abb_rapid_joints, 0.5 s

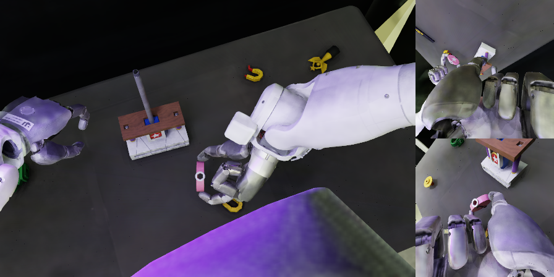R joints 102 -34 -47 90 109 -33 -35, 390 -40 74, 45 74 -50, 89 -34 29, 57, tips -36 -62 204, -33 -130 202, -14 -76 99, 6 -79 90, 22 -88 79. L joints 87 -52 -10 86 -103 10 8, 525 150 145, 7 -21 -98, 91 -40 15, 24, tips -43 80 195, -40 110 195, -18 73 100, 1 74 93, 22 80 85. Camera 187 29 789, 35 -14 -93, -37 -93 0
T_ROB_R: MoveAbsJ [101.6,-34.3,-47.4,90.3,109.2,-33.4,-35.0], vmax, fine, tool0;
T_ROB_R: g_MoveTo 57.1;
T_ROB_R: Set_thumb [-35.7,-62.3,203.9];
T_ROB_R: Set_index [-33.0,-130.4,201.9];
T_ROB_R: Set_middle [-13.6,-76.4,99.5];
T_ROB_R: Set_ring [5.9,-79.0,90.2];
T_ROB_R: Set_little [22.2,-87.8,79.2];
T_ROB_L: MoveAbsJ [86.9,-52.2,-10.5,85.5,-102.5,10.1,8.1], vmax, fine, tool0;
T_ROB_L: g_MoveTo 23.6;
T_ROB_L: Set_thumb [-43.5,79.9,195.2];
T_ROB_L: Set_index [-40.1,110.4,194.5];
T_ROB_L: Set_middle [-18.3,73.3,99.9];
T_ROB_L: Set_ring [1.0,74.2,93.0];
T_ROB_L: Set_little [21.6,80.3,85.3];

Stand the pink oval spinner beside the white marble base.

T_ROB_R: MoveAbsJ [94.1,-35.6,-39.9,88.7,118.9,-35.9,-31.5], vmax, fine, tool0;
T_ROB_R: g_MoveTo 14.4;
T_ROB_L: g_MoveTo 25.2;
T_ROB_L: Set_thumb [-43.4,80.2,195.1];
T_ROB_L: Set_index [-39.9,109.7,194.2];
T_ROB_L: Set_ring [1.1,74.1,93.1];
